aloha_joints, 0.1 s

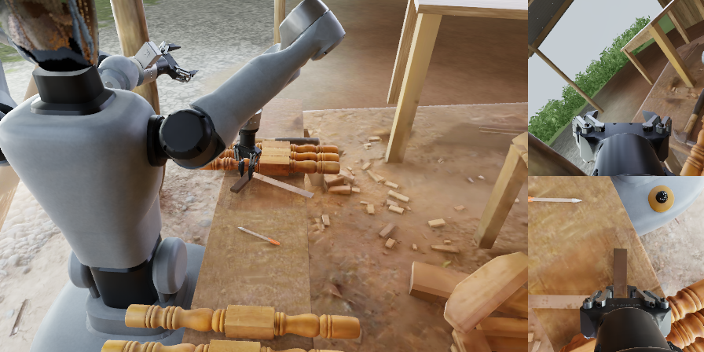R joints -114 -46 51 108 7 23 -45, 380 -267 40, -7 5 -100, 43 90 2, 27. L joints 119 64 -97 -129 -104 19 -65, 516 -81 391, 91 -38 -16, -39 -63 -67, 90. Camera -623 -392 781, 80 5 -59, 6 -100 0
[2.073, 1.120, -1.685, -2.249, -1.812, 0.331, -1.134, 0.88, -1.989, -0.804, 0.892, 1.893, 0.115, 0.409, -0.789, 0.27]

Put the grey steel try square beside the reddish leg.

[2.080, 1.117, -1.678, -2.249, -1.830, 0.340, -1.125, 0.89, -2.024, -0.800, 0.916, 1.884, 0.097, 0.395, -0.792, 0.00]
